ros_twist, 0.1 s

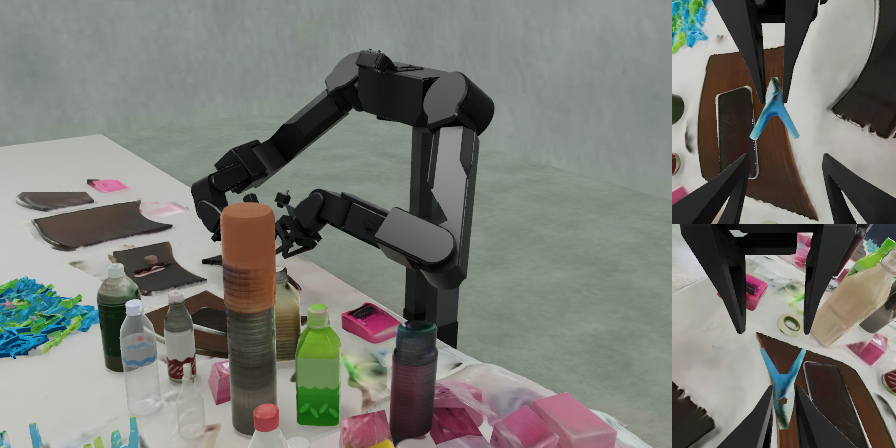R 515 -44 137, -20 89 -42, 86 36 35, 16. L 476 11 148, 49 -43 -76, -87 -34 -36, 56. Base. Camera 1202 1430 800, -50 -80 -34, -85 53 0

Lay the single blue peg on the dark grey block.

right_twist: {linear: {x: -0.001, y: -0.056, z: -0.024}, angular: {x: 0.07, y: 0.24, z: -0.56}}
right_gripper: {position: 0.001}
left_twist: {linear: {x: -0.019, y: 0.019, z: 0.050}, angular: {x: 0.27, y: 0.13, z: -0.30}}
left_gripper: {position: 0.057}
cmd_vel: {linear: {x: 0.000, y: 0.000}, angular: {z: 0.00}}
